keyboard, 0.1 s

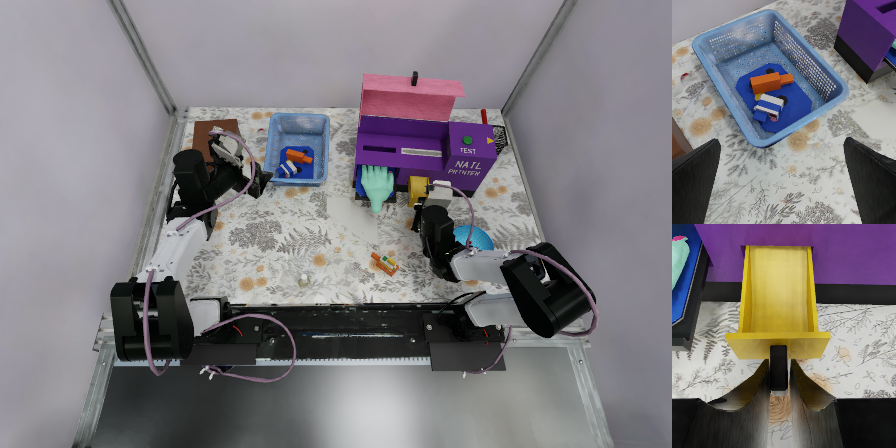R 258 861 513, 5 31 95, 100 0 -5, 12. L -188 729 552, 54 21 82, 84 0 -55, 92. Camera 940, 2 88 47, 100 -2 0

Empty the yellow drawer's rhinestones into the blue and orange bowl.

R> a1 f1 w1 x12
